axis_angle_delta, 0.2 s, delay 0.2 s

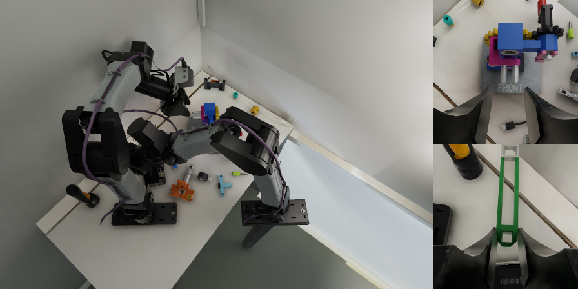R 131 269 62, -12 86 -50, 99 13 -2, 25. L 290 66 176, 3 -82 -57, -100 -3 -1, 40. Camera -192 -8 837, 47 -2 -88, -2 -100 1

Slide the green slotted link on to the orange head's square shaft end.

right position: 0.9 -1.8 0.9; rotation: 0.08 -0.99 0.15 4.3; gripper: 1.1
left position: 0.0 0.0 0.0; rotation: 0.45 0.57 0.69 0.1; gripper: 4.0
